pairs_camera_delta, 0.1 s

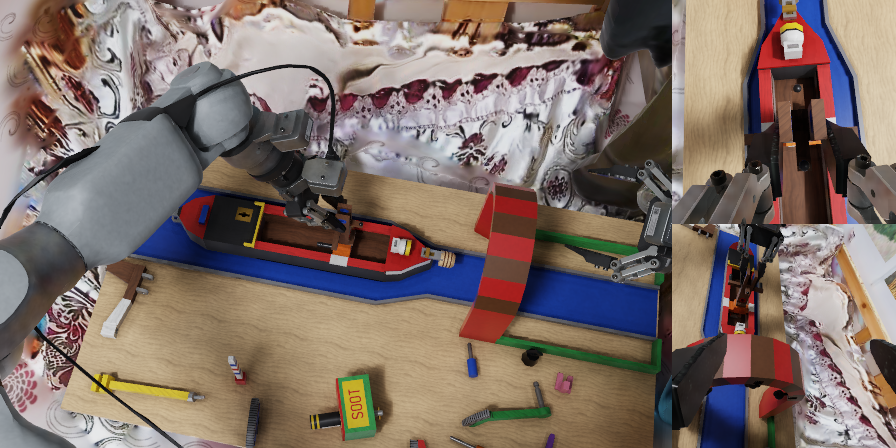R 279 -17 904, -72 -23 65, 27 -96 -4, 89. L 8 -6 1135, 50 44 75, -20 90 -39, 23. Camera 1290, 0 -40 -92

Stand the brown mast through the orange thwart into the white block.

R: position x=+0 y=+0 z=+0 grip=+1 | L: position x=+0 y=+1 z=+2 rotation rx=-0.5 ry=+0.5 rz=-0.2 grip=-23
